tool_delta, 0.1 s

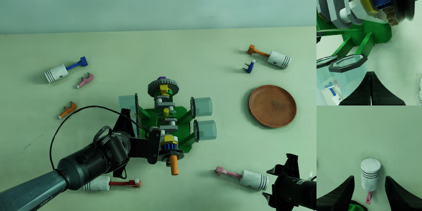R 285 788 156, -18 93 33, -26 28 -92, 51. L -90 735 262, 3 90 44, -14 44 -89, 0. Camera 855, -1 90 44, 100 1 0

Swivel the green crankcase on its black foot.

R500500500500500500501 L496490499502499499500
